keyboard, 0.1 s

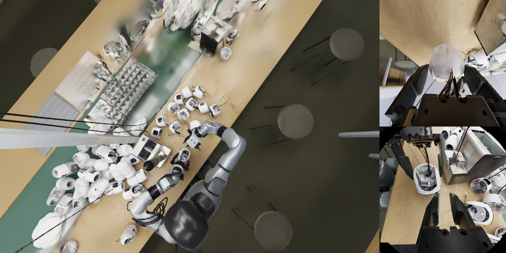R -18 883 -25, -62 58 -52, -70 -13 70, 19. L -35 904 -104, 25 81 54, -79 -15 59, 67. Camera 997, 0 100 8, 100 0 0

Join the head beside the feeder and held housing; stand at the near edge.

R> a21 f6 w16 i4 e5 L> a8 r14 s11 k3 q1 x41
